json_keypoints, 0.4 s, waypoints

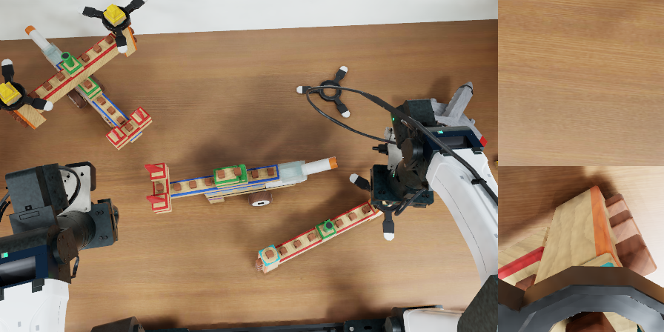R 250 -247 126, 0 1 -100, -13 -99 -1, 56. L 216 282 208, 42 5 -91, 11 -99 0, 55. Camera 30 27 893, 36 -1 -93, -5 -100 -1
{"right": {"points": [249.7, -247.9, 245.6, 254.7, -209.7, 125.8, 245.2, -284.7, 125.3]}, "left": {"points": [166.6, 276.4, 316.9, 220.6, 244.8, 207.9, 212.3, 319.2, 207.9]}}

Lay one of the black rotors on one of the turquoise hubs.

{"right": {"points": [252.4, -248.0, 243.5, 256.0, -229.9, 123.7, 251.9, -264.3, 123.4]}, "left": {"points": [166.6, 276.4, 317.0, 220.6, 244.4, 208.0, 212.3, 319.5, 208.0]}}
